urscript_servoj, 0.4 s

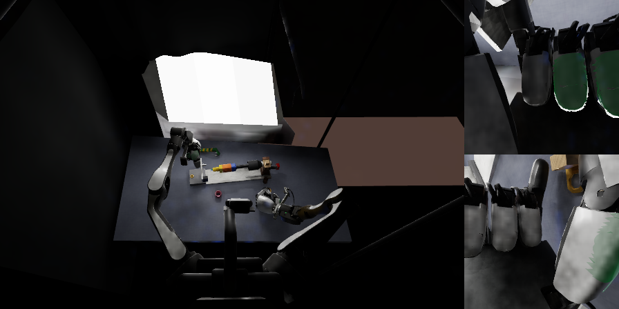R joints -67 -58 51 -16 45 -133, 380 -181 25, 56 -9 -82, -16 -99 0, 40, tips 29 107 71, 32 41 76, 19 75 5, 35 73 -7, 50 72 -24. L joints 1 -87 123 -7 69 50, 492 189 141, -48 -68 -54, 66 12 -74, 18, tips 39 -99 65, 37 -55 68, 19 -76 8, 34 -74 -5, 46 -74 -24. Camera -182 24 1294, 54 -1 -84, 0 -100 1
servoj([-1.1745, -1.0093, 0.8950, -0.2739, 0.7898, -2.3208]) # right
rq_move(147) # right
set_thumb([0.029, 0.107, 0.071]) # right
set_index([0.032, 0.041, 0.076]) # right
set_middle([0.019, 0.075, 0.005]) # right
set_ring([0.035, 0.073, -0.007]) # right
set_little([0.050, 0.072, -0.024]) # right
servoj([0.0225, -1.5227, 2.1516, -0.1253, 1.2121, 0.8751]) # left
rq_move(207) # left
set_thumb([0.039, -0.099, 0.065]) # left
set_index([0.037, -0.055, 0.068]) # left
set_middle([0.019, -0.076, 0.008]) # left
set_ring([0.034, -0.074, -0.005]) # left
set_little([0.046, -0.074, -0.024]) # left

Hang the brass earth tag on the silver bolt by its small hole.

servoj([-1.1820, -1.0285, 0.9154, -0.2737, 0.7966, -2.3219]) # right
rq_move(255) # right
set_thumb([0.030, 0.094, 0.069]) # right
set_index([0.032, 0.052, 0.072]) # right
servoj([0.0247, -1.5242, 2.1563, -0.1421, 1.2084, 0.8798]) # left
rq_move(255) # left
set_thumb([0.039, -0.100, 0.065]) # left
